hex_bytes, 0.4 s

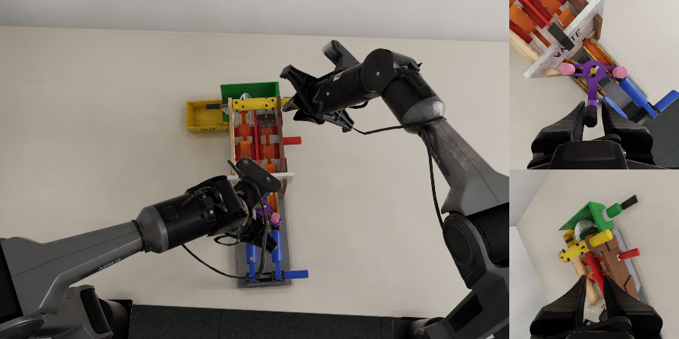R 70 648 388, -53 82 21, 73 57 -37, 21. L -25 704 186, 11 98 17, 77 2 -64, 21. Camera 840, -1 93 38, 100 1 0

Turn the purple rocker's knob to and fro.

800800800800800800C8881C8668038287A8591C97
